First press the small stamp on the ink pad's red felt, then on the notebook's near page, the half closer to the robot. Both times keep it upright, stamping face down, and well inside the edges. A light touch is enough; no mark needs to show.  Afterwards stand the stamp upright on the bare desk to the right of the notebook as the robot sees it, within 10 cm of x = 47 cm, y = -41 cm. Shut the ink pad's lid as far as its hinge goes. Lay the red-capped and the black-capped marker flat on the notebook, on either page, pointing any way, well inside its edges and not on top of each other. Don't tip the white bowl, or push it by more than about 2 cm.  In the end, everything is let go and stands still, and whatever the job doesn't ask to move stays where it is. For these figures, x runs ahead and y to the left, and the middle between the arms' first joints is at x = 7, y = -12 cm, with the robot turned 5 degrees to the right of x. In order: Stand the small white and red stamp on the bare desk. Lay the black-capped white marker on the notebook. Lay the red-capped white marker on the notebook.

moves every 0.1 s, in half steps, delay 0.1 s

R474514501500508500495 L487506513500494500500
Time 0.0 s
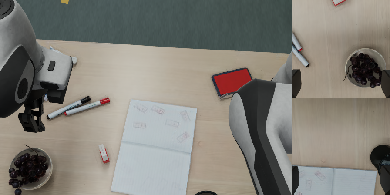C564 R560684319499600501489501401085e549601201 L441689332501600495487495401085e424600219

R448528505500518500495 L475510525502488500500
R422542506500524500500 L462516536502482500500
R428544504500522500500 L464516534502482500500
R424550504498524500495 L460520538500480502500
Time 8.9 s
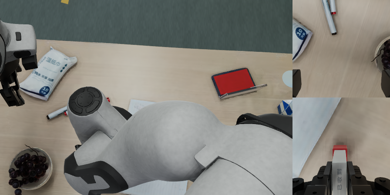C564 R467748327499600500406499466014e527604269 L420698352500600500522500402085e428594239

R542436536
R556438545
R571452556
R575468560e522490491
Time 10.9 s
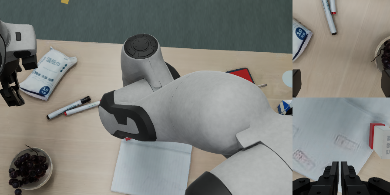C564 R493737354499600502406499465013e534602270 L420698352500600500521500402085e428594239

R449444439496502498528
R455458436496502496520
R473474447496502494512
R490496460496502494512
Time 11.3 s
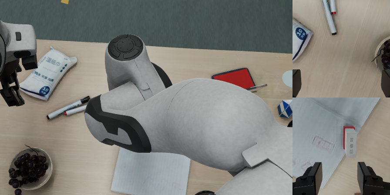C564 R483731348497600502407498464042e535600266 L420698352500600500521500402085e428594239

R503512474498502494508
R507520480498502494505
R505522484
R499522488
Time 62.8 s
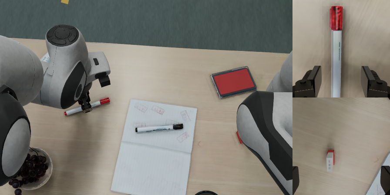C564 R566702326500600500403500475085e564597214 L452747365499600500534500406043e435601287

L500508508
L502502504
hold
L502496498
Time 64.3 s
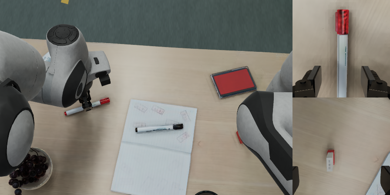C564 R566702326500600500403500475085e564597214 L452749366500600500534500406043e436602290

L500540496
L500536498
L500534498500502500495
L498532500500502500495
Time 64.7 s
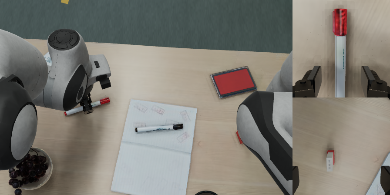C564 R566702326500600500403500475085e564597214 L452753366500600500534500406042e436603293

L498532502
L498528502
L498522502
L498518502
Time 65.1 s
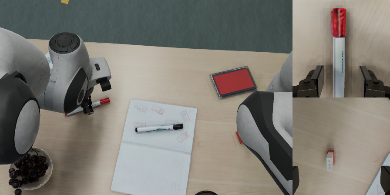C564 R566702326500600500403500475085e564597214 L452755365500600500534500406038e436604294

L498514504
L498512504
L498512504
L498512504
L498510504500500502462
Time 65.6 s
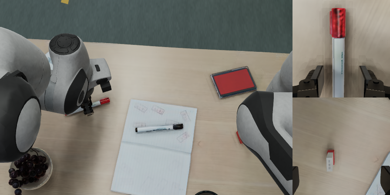C564 R566702326500600500403500475085e564597214 L452756365501600500533500406038e436605295

L498506504500500502462
L498502506500500502465
L498498506500500502474
L498498504500500502484
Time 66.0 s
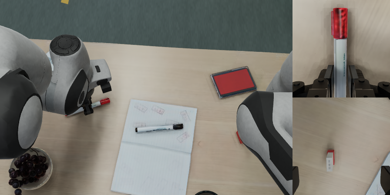C564 R566702326500600500403500475085e564597214 L452757366501600500533500406013e436605296

L498498500500500502487
L500498498500500500487
L502498496500500500487
L502498496
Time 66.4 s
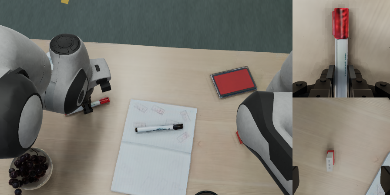C564 R566702326500600500403500475085e564597214 L452757366500600500533500406013e436605295

L502498496
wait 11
L500468498
L500438498
L525416475
L549404449498502500490
L568428428498506500490
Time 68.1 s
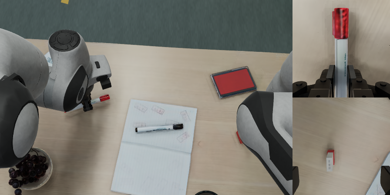C564 R566702326500600500403500475085e564597214 L454749366500600501533501406013e436602290

L578454416498508500490
L576480414496510500490
L551492435496506500490
L547498441496506500490
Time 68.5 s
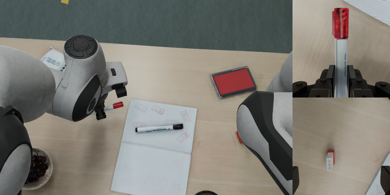C564 R566702326500600500403500475085e564597214 L466744354500600501528501404013e438598280

L551496443498508500490
L563496439498508500490
L552494451500506498490
L556494451500508498490
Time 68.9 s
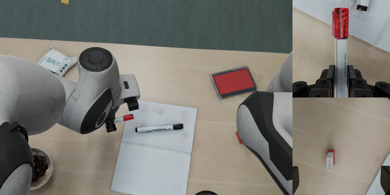C564 R566702326500600500403500475085e564597214 L473745346499600499524499403013e439597277

L557496449502508498490
L567496440502508498490
L556496453502506498490
L558496451502508498490
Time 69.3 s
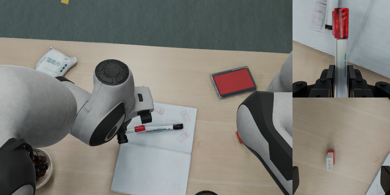C564 R566702326500600500403500475085e564597214 L482745338499600499519499402013e441596274

L560496451502508498490
L567496442502510498490
L554496455502506496490
L556502453502508496490
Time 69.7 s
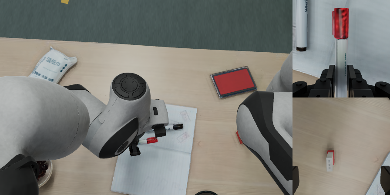C564 R566702326500600500403500475085e564597214 L490745330499600499515499401013e443596272

L556506453502508496490
L560510451502508498490
L556510455502506498490
L544522470
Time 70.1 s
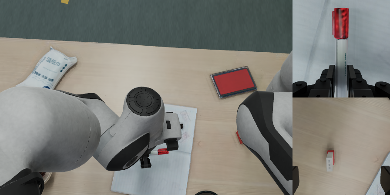C564 R566702326500600500403500475085e564597214 L497746323499600500511500401013e445596271

L531532482500504498490
L524538491
L520540493
L520536495498502498490
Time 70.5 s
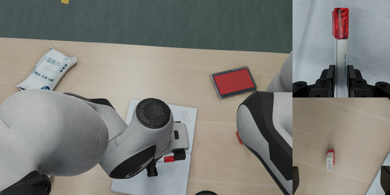C564 R566702326500600500403500475085e564597214 L500749319499600500509500400013e447597273

L520530499
L518528503
L516526507
L517528511
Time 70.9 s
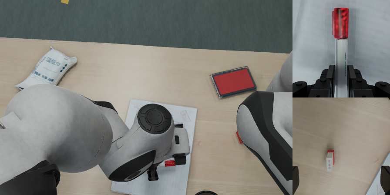C564 R566702326500600500403500475085e564597214 L500752318499600500509500400013e448598276

L517524511
L517520511
L519514511
L519512511
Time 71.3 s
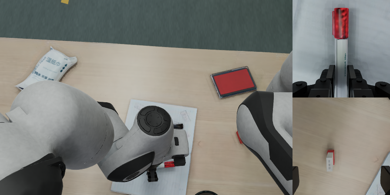C564 R566702326500600500403500475085e564597214 L500754318499600500509500400013e449599278

L519510511
L517510511
L514510509
L508508508500502498525
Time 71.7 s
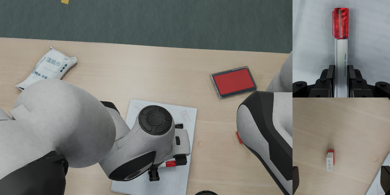C564 R566702326500600500403500475085e564597214 L502755319499600500509500400013e450600279

L504504504500502498525
L502502502500502500525
L498498500500502500516
L498496500500500500508
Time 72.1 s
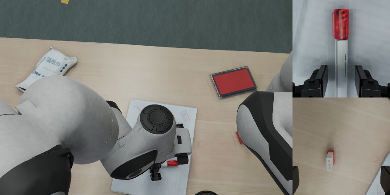C564 R566702326500600500403500475085e564597214 L503756319500600500508500400038e451601280

L498496500
L498496500
L498496500
L498496500
L498496500
L498496500
L498496500
L498496500
L498496500
L498496498
L496498498
L496498498
L496500496
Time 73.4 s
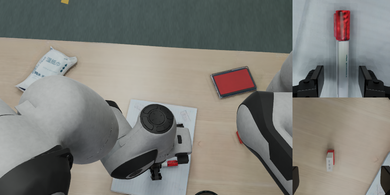C564 R566702326500600500403500475085e564597214 L503755320500600500509500400038e451600280

L496500496
L496500496
L496500496
L496500496
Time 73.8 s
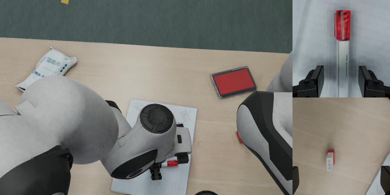C564 R566702326500600500403500475085e564597214 L503755320500600500509500400038e451600280

hold
hold
hold
hold
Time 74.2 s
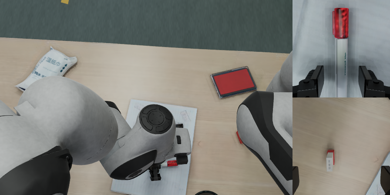C564 R566702326500600500403500475085e564597214 L502755319500600500508500400038e450600279

L500464500
L500430500
L494386504
L486356509
L457350518
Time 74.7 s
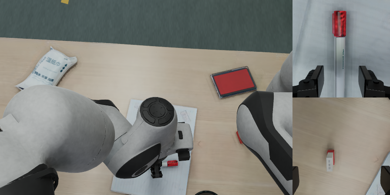C564 R566702326500600500403500475085e564597214 L503744319500600497509497400038e445597269

L429354528506502500500
L398376537506502500513
L376396544504500500513
L368410547504500500521
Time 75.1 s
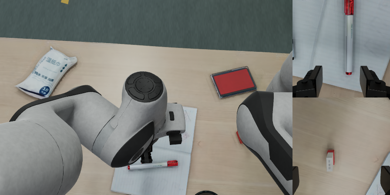C564 R566702326500600500403500475085e564597214 L491724325500600499508499400050e435593249

L368416547502500500513
L372418547502500500522
L372418549502500500515
L371418553504502502519
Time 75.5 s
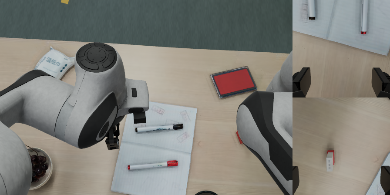C564 R566702326500600500403500475085e564597214 L472712332502600499509498400073e428594237

L371416555504502504512
L408438543502502504510
L446460531
L477482519
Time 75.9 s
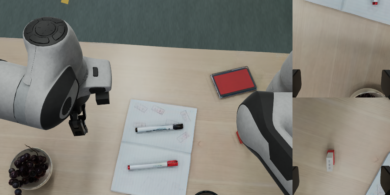C564 R566702326500600500403500475085e564597214 L458702337503600500509500400085e425596230

L489494515500502506500
L491496512500500506500
L491496514500500506500
L493496512
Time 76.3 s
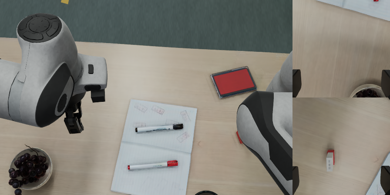C564 R566702326500600500403500475085e564597214 L457702337502600500507500400085e424596230

L495498510
L498502508
L502504504
L506504502
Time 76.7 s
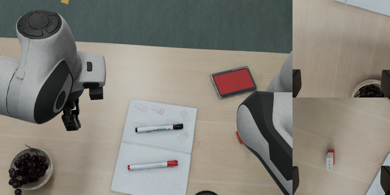C564 R566702326500600500403500475085e564597214 L455701339500600500507500400085e424596230

L506502500
L504500500
hold
hold
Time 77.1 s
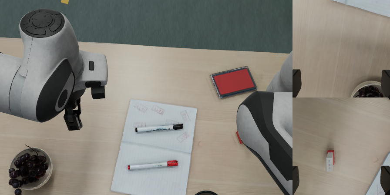C564 R566702326500600500403500475085e564597214 L456702339500600500508500400085e424595232

hold
hold
hold
hold
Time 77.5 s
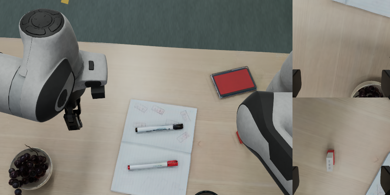C564 R566702326500600500403500475085e564597214 L456702339500600500508500400085e424595232

hold
hold
hold
hold
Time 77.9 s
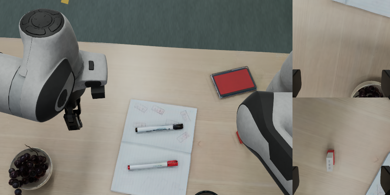C564 R566702326500600500403500475085e564597214 L456702339500600500508500400085e424595232

hold
hold
hold
hold
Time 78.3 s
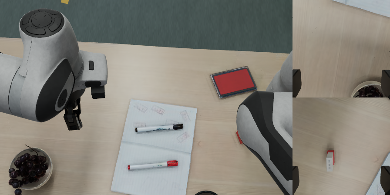C564 R566702326500600500403500475085e564597214 L456702339500600500508500400085e424595232

done
